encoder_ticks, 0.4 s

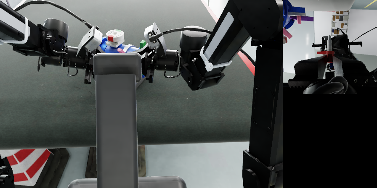R joints 16 109 43 68 -64 -2, 348 12 192, 17 98 1, -98 17 -4, 13. L joints -7 105 59 -6 70 61, 352 38 169, 8 -96 -26, 99 3 17, 10. Camera -163 -18 507, 75 -2 -66, -3 -100 -1
2229,3294,2539,2823,1319,2022,13,1964,3241,2714,1975,2846,2744,10

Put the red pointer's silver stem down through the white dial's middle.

2229,3292,2540,2820,1319,2020,0,1964,3241,2714,1976,2847,2743,23
